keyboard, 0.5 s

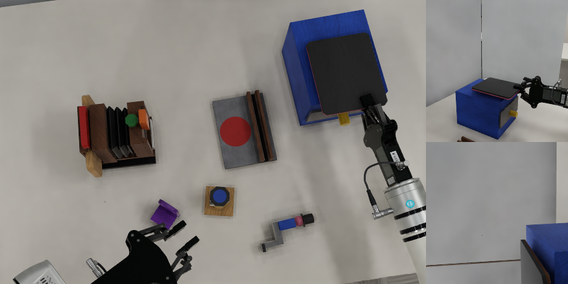R 242 791 274, -31 0 95, -1 100 0, 7. L -41 710 58, 73 33 60, 64 0 -77, 21. Camera 921, 0 97 26, 100 0 0

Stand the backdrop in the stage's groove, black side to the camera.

R> d1 f1 x7 L> x1
